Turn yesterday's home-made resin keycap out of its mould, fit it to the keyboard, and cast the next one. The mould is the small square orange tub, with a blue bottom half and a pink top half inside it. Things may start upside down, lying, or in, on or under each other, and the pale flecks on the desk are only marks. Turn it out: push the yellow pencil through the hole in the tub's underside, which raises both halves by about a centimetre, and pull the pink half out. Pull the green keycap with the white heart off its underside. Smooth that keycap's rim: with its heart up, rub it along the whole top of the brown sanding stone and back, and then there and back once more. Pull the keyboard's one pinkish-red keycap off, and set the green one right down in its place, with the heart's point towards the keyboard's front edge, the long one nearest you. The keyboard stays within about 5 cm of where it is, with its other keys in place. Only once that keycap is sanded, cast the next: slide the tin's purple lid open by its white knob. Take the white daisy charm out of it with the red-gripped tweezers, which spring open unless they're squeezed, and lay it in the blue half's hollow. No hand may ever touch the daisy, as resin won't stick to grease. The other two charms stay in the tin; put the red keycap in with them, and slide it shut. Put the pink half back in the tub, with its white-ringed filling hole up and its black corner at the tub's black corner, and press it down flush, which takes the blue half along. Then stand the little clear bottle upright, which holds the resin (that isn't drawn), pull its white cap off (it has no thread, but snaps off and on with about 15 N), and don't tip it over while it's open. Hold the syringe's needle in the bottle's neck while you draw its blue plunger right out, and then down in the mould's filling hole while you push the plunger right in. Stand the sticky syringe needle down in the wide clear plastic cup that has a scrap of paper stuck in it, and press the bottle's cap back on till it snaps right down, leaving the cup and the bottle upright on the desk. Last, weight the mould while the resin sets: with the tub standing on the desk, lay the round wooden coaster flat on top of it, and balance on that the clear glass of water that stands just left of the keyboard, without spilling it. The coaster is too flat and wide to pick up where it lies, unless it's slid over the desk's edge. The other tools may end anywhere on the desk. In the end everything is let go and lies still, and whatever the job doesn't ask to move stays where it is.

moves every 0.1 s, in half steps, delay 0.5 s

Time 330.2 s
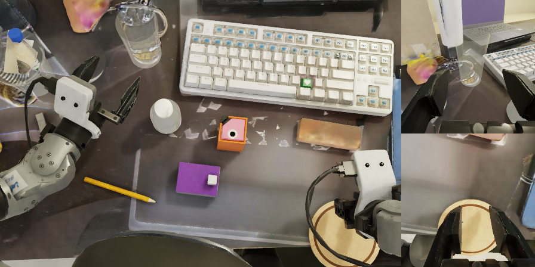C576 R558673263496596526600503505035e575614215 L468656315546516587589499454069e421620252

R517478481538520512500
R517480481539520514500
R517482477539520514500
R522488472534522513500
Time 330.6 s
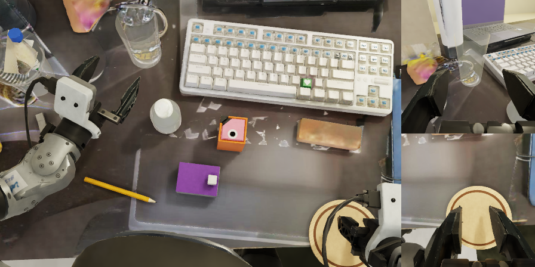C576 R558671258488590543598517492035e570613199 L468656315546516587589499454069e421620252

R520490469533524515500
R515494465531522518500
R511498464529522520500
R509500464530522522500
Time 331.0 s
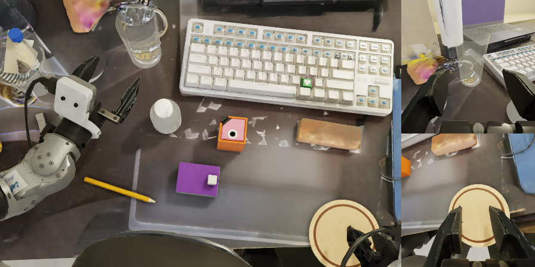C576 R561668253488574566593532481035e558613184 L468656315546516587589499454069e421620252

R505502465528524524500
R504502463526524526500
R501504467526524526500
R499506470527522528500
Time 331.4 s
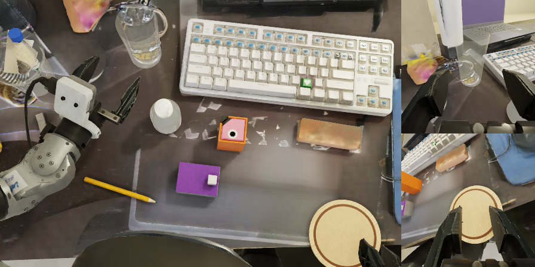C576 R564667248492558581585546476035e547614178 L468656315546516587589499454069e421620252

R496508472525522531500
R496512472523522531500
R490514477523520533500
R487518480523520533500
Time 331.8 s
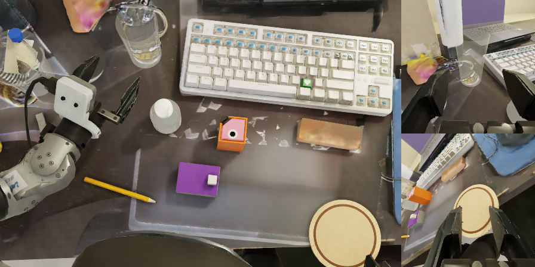C576 R565668242496543590574562474035e540617177 L468656315546516587589499454069e421620252

R481522483522518537500
R477526483518516540500
R476526487518514540500
R474528488518514540500
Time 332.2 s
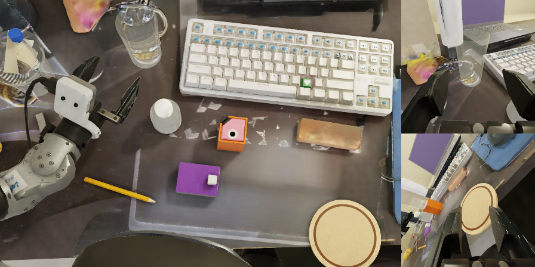C576 R565669238502528596558578477035e537621178 L468656315546516587589499454069e421620252

R474526490516514538500
R476524487513512534500
R478520489510510529500
R484514490507506519500
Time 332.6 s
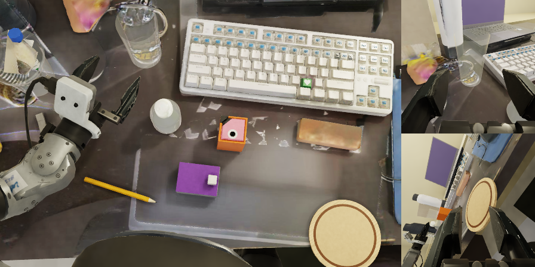C576 R562672237507515599538591484035e535627181 L468656315546516587589499454069e421620252

R484514490504504516500
R485514492505504517500
R483516493507506519500
R480516491507506521500
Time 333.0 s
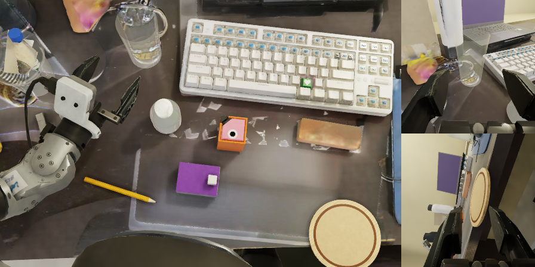C576 R559676237512506599518598492035e535631185 L468656315546516587589499454069e421620252

R484514490505506517500
R489508492502502512500
R491506493499500506500
R491504493
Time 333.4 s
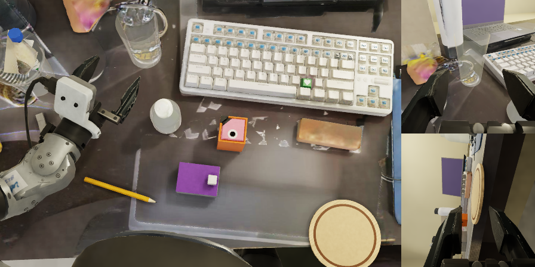C576 R557678237514502599511599496035e535633187 L468656315546516587589499454069e421620252

R491504493
R491504495
R493504495
R493504495
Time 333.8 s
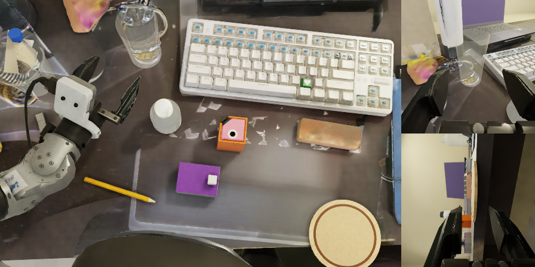C576 R556680236517499599502600501035e535635189 L468656315546516587589499454069e421620252

R493504495
R493504495
R493502495
R493502495
R493504495
R493504493
R493504493
R493502495
R493502495
R493504493
R493504493
R493504493
R493502495
R493504495
R493504493
R493504493
R491502495
R493502495
R493504493
R493504493
R494504503
R494504513
R494502517
R495498521
R494500513
R496500513
R496500513
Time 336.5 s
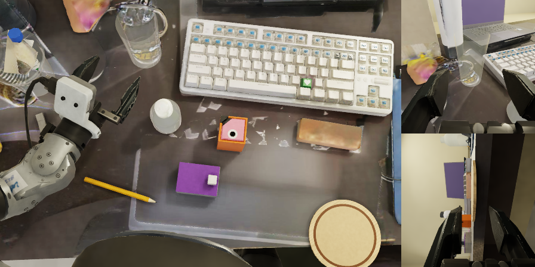C576 R556680236517500599501600500034e535635190 L468656315546516587589499454069e421620252

R496498517
R498498512
R497498507
R494498503
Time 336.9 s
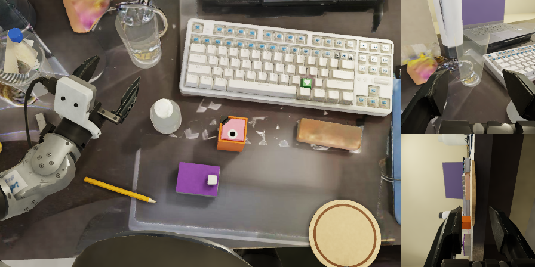C576 R556680239517500599501600500034e535636190 L468656315546516587589499454069e421620252

R494498501
R494498501
R496500499
R494500499
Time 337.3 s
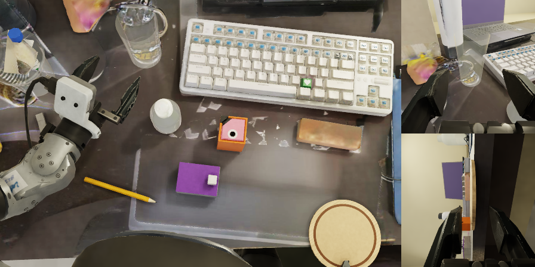C576 R556680241517501599501600499034e535636190 L468656315546516587589499454069e421620252

R494500499
R496500499
R496500499
R496500499
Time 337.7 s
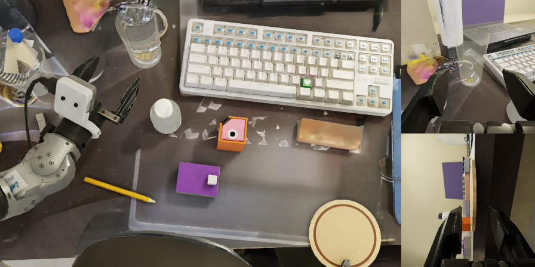C576 R556680242517500599501600500034e535636190 L468656315546516587589499454069e421620252

R494500499
R494500499
R496500499
R494500499
R493500497
R494500499
R496500499
R494500499
R493500497
R495500497
R494500499
R494500499
R494500499
R495500497
R493500497
R496500499
R496500499
R496500499
R496500499500500500466
R496500499500500500466
R496500499500500502480
R496502499
R496502499
R496502499
R496502499
R496502499
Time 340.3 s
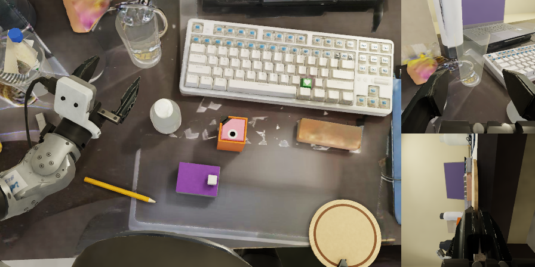C576 R556680242517499599501600501004e535636190 L468656315546516587589499454069e421620252

R491462505498496500497
R485422510498492500497
R467408537502478502497
R450416570506466501497
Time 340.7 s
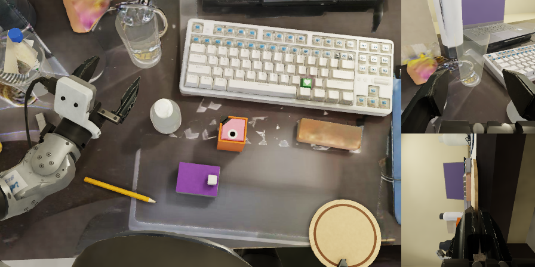C576 R556680242517499599500600501004e534635189 L468656315546516587589499454069e421620252

R441436578506460501497
R443446565502462502497
R455460549502472502497
R453464552504472501497
R450466556504468501497
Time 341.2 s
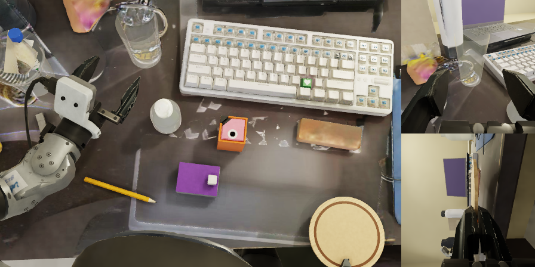C576 R555671242514503599501600497004e531629183 L468656315546516587589499454069e421620252

R457470547504472501497
R455474547502470502497
R448476554503466504497
R456478543503472504497
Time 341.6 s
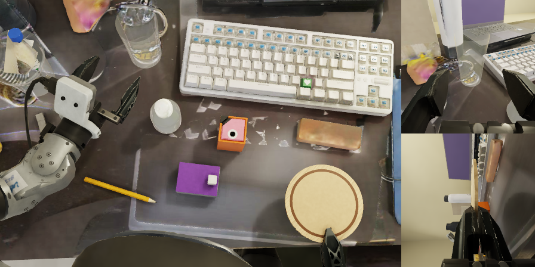C576 R545662255491502600501600498004e534628182 L468656315546516587589499454069e421620252

R454484543503472504497e515528534
R449486550502468502497e517534548
R460488542502474502497
R465500536498476500497
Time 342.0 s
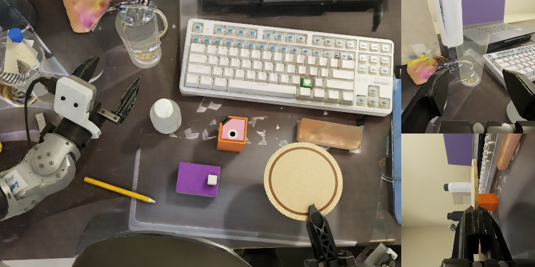C576 R540659262476501597501600499004e537630184 L468656315546516587589499454069e421620252

R465504536498476502497
R462500540500474502497
R473502520498482502497
R476502518498486502497
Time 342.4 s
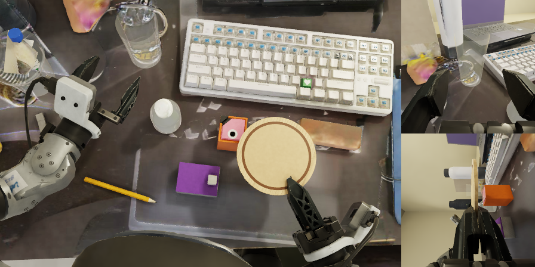C576 R531656273456499590501600501004e542636193 L468656315546516587589499454069e421620252

R477498520500486502497e499514533
R477498522503486504497e497516537
R484500517500488502497
R488500514500490500497
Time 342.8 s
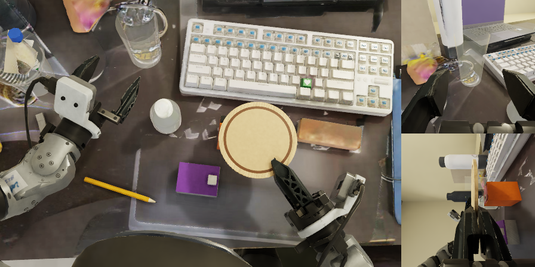C576 R526657279445500583501600500004e546639200 L468656315546516587589499454069e421620252

R486496514502490500497
R486496514502490500497
R484498515502490502497
R488496512500492502497
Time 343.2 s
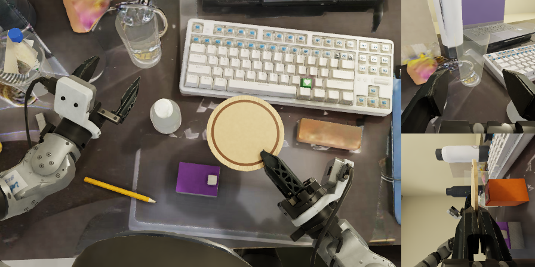C576 R522657282439500579500600500004e547641205 L468656315546516587589499454069e421620252

R491496507
R492494503
R494492503
R494490503
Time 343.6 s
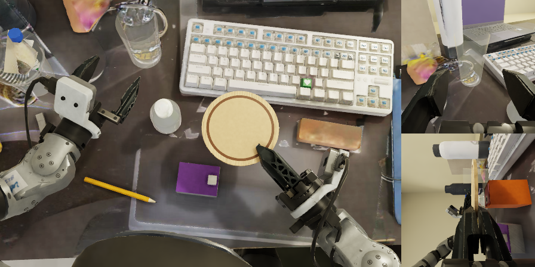C576 R520658284435500576500600500004e548642209 L468656315546516587589499454069e421620252

R494490503
R495490505
R495490505
R494490503
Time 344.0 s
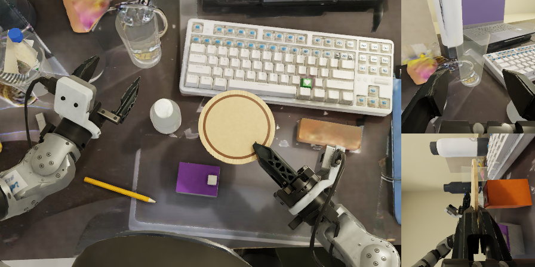C576 R520658285433501574500600498004e548643211 L468656315546516587589499454069e421620252

R494490503
R496490503
R497490505
R495490505
R495490505
R494490503
R497490505
R495490505
R496490503
R494490503
R494490503
R495490505
R494490503
R494488503
R496490503
R497488505
R497488505
R497488505
R497490505
R497490505
R496492503
R496492503
R495486505506498501497
R493478509510498500497
R493478509510498500497
R493482505508498501497
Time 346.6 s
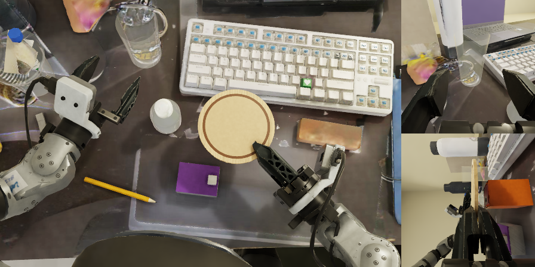C576 R519658285433501574500600499004e548643211 L468656316546516587589499454069e421620252

R492486503506498501497
R494488503
R494494501502498500497
R496500499500498500497
R497502496498500500497
R497502496
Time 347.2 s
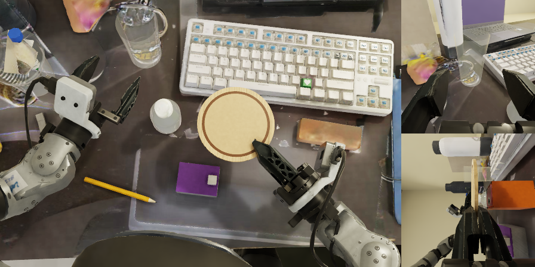C576 R519657286433499574500600501004e548643211 L468656316546516587589499454069e421620252

hold
R496494501
R496494501
R496494503
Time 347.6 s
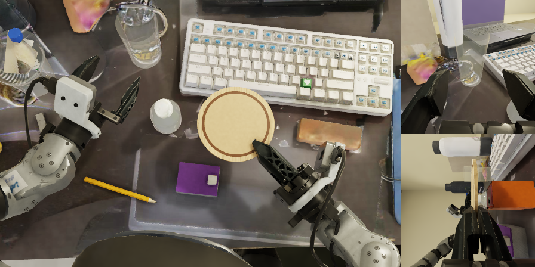C576 R519657286433499574500600501004e548643211 L468656316546516587589499454069e421620252

R496494503
R496494503
R496494503
R496494503
R496494503
R496494501
R496494501
R496496501
R498496500
R498496500
R498496500
R498496500
R498496500
R498496500
R498496500
R498496500
R498496500
R498496500
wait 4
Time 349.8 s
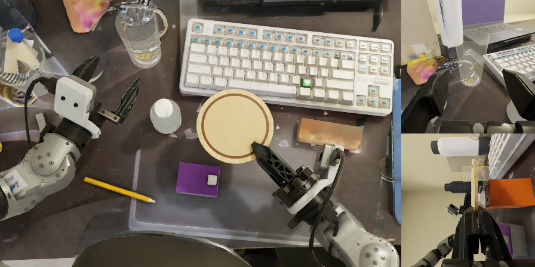C576 R519658285433500574500600499004e548643211 L468656316546516587589499454069e421620252

R500508500
R500518500
R502524500
R504528499
R502522500498500498497
R502522500
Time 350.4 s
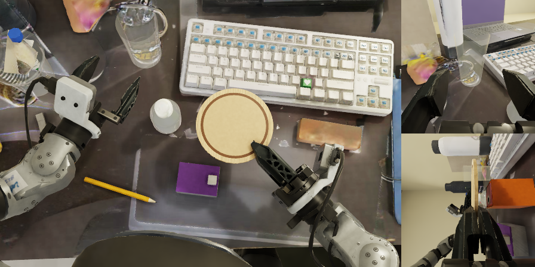C576 R519657285433500574500600500004e548643211 L468656316546516587589499454069e421620252

R502522500
R502524500
R502518500
R502514500
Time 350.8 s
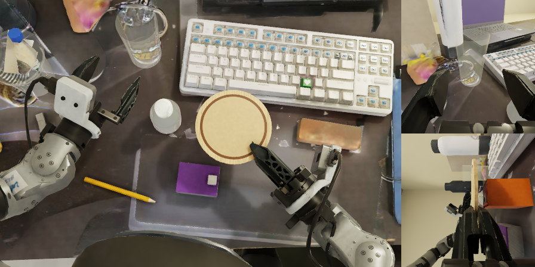C576 R519659285432499574499600501004e548643212 L468656316546516587589499454069e421620252

R502508500
R502508500
R502508500
R502506500
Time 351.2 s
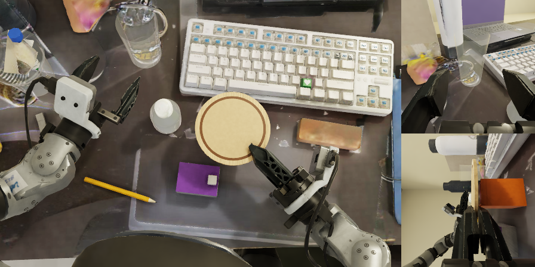C576 R518662285432499574500600501004e548643212 L468656316546516587589499454069e421620252

R502508500
R502506500
R502506500
R502506500
R502506500
R502506500
R502506500
R502506500
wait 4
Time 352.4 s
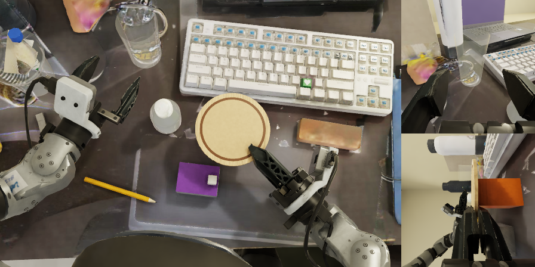C576 R519663285432499574500600501004e548643212 L468656316546516587589499454069e421620252

R500500500502500500533 L512506526500500502510
R500500500502500500533 L524512553500500502510
R500500500500500500524 L523516555498500502506
R500500500500500500506 L515516558
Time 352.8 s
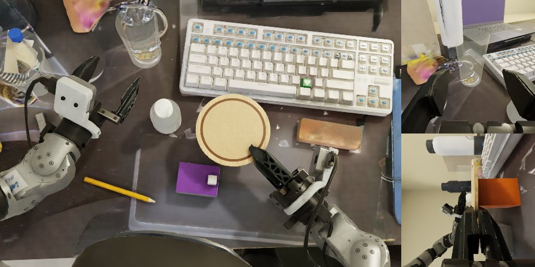C576 R519663285432500574500600500004e548643213 L468656316546516587589499454069e421620252

L520516564
L523516561
L514512554
R521498479501498496500 L505506532
R542494459503498491500 L498502516
